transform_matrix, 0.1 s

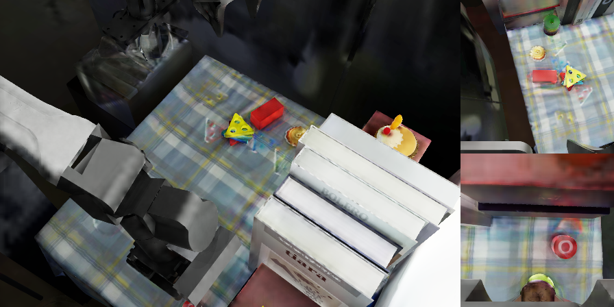R 433 -156 35, 36 0 -93, 0 -100 0, 40. L 278 221 146, 53 -15 -83, -26 -97 0, 73. Camera 616 -253 678, -30 41 -86, 81 59 0
right matrix: 0.931 0.001 0.364 0.433 0.000 -1.000 0.003 -0.156 0.364 -0.003 -0.931 0.035; gripper: 0.040
left matrix: 0.805 -0.261 0.533 0.278 -0.216 -0.965 -0.146 0.221 0.553 0.002 -0.833 0.146; gripper: 0.073

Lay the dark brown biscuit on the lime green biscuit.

right matrix: 0.941 0.001 0.338 0.431 0.003 -1.000 -0.005 -0.157 0.338 0.006 -0.941 0.023; gripper: 0.030
left gripper: 0.074
